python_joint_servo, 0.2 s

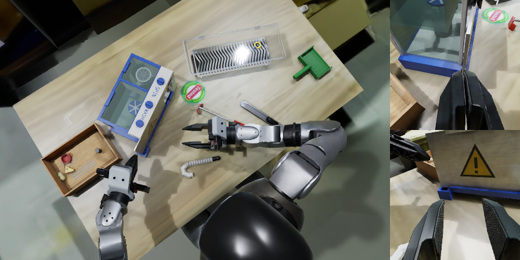R joints 9 -53 31 -27 42 -16 3, 234 -76 83, 76 64 -9, 63 -76 -16, 35. L joints -38 65 -32 -20 -55 31 -26, 297 55 99, 41 -77 -49, -89 -46 -1, 0. Camera 149 -13 835, 10 -12 -99, -76 -65 0
right.servo_j([0.162, -0.932, 0.541, -0.466, 0.737, -0.277, 0.048])
right.gripper.move(0.035)
left.servo_j([-0.657, 1.140, -0.554, -0.345, -0.961, 0.541, -0.447])
left.gripper.move(0.000)

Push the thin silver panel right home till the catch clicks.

right.gripper.move(0.036)
left.servo_j([-0.675, 1.119, -0.568, -0.342, -0.963, 0.569, -0.428])
